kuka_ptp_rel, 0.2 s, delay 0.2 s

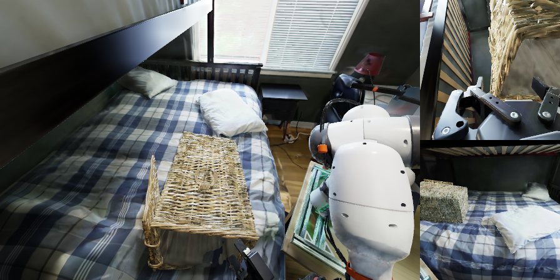R joints 52 41 47 -105 -91 55 61, 261 515 370, 93 -36 -5, 1 18 -98, 84. Camera 236 659 906, 42 -60 -68, -82 -58 0

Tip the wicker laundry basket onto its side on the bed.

PTP_REL {A1 1.10, A2 0.03, A3 0.13, A4 1.00, A5 0.31, A6 -0.83, A7 -0.53}
GRIP(83.8)
